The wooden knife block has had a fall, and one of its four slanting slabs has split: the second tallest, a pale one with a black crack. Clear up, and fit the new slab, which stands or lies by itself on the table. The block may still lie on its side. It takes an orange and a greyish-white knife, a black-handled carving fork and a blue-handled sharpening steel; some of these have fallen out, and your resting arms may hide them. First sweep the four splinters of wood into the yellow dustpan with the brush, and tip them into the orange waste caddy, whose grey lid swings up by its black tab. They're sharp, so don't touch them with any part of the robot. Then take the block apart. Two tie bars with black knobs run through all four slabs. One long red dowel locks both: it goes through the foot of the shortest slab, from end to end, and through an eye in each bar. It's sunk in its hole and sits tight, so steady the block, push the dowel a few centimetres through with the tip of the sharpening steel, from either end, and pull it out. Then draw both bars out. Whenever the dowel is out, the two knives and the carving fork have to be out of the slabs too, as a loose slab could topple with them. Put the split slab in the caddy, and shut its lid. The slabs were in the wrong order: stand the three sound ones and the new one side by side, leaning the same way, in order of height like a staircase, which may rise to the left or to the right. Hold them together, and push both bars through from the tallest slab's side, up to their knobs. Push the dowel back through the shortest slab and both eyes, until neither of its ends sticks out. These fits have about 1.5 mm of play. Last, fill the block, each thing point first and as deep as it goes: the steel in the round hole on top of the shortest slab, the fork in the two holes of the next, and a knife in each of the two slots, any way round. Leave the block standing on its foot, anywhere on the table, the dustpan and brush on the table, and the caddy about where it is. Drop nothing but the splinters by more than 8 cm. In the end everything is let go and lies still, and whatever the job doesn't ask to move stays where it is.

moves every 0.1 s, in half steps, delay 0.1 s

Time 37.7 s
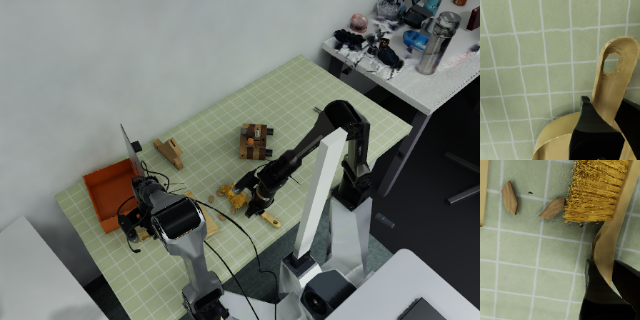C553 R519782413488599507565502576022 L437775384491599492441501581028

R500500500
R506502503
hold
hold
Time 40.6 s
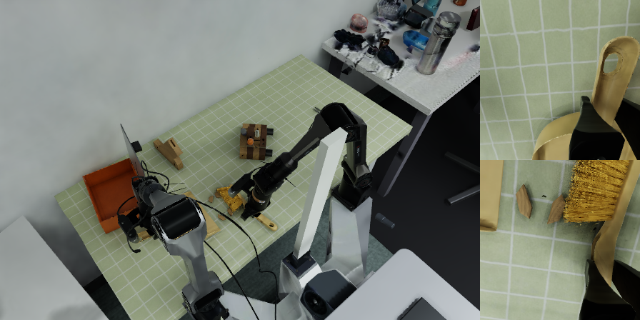C553 R515782410488599507565503576022 L437775384491599492441501581028

R466500472
R468500472
R468498472
R468498472
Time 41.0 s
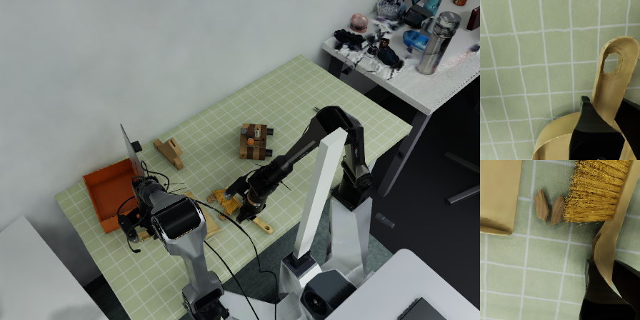C553 R511782407488599507565503576022 L437775384491599492441501581028

R468498472
R468498472
R466498472
R467498474
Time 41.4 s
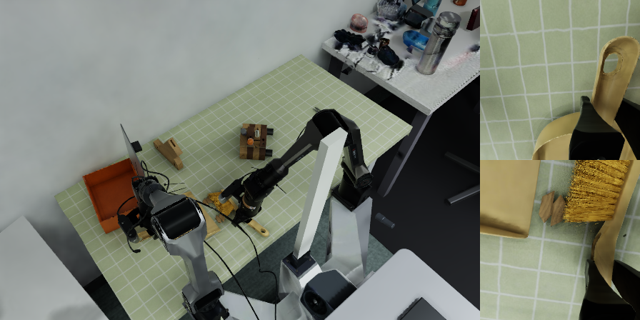C553 R508782405488599507565503576022 L437775384491599492441501581028

R469498474
R469498474
R468498472
R468498472497498504490
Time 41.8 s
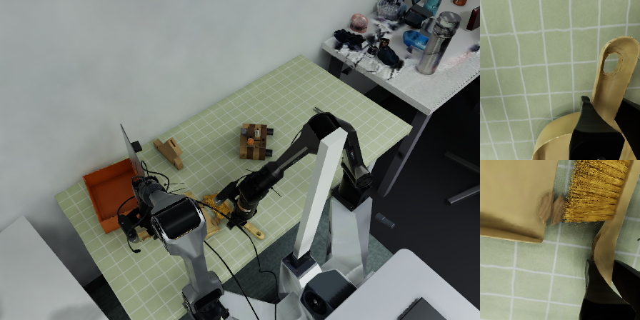C553 R505782403488599507565503576022 L437775384491599492441501581028

R468498472497498504490
R468498470495498507490
R466496470495498507490
R466496472495498507490
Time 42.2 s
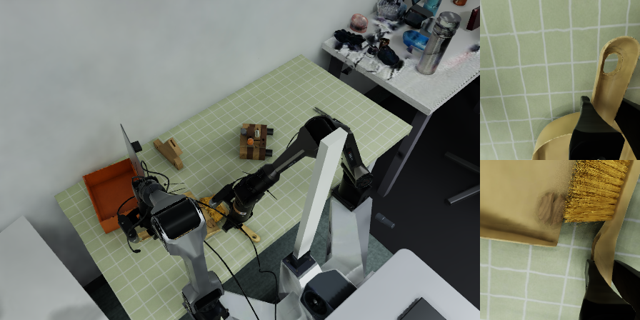C553 R501782400487599506565504576022 L437775384491599492441501581028

R466496470495498507490
R468496470497496506490
R468496470497496506490
R468494470497496506490 L500502500
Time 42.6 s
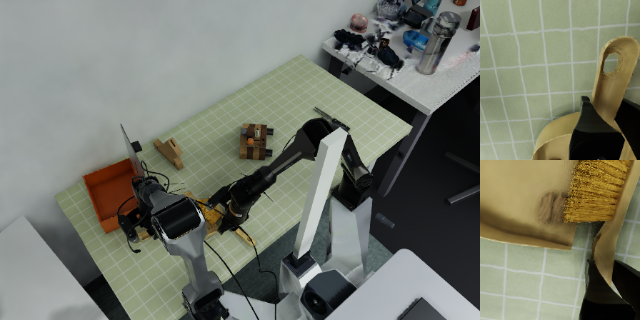C553 R498782398485599504566506575022 L437775384491599492441501581028

R468494470497498504490
R468494472497498504490
R471496473497498504490
R479496480
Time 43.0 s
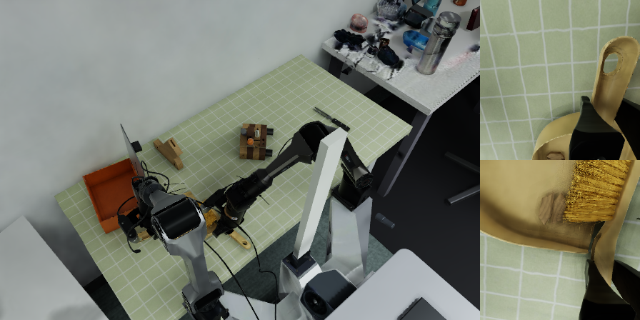C553 R494782395484599503566508575022 L437775384490599492441501581028

R486496484
R499486492500496502490
R512478503502496500490
R530468516504496498490
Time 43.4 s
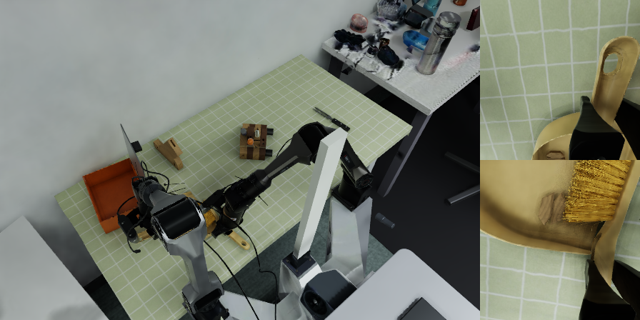C553 R494782395485599503566508575022 L437775384490599492441501581028

R546460529503496496490
R548460532
R540464529
R530470529
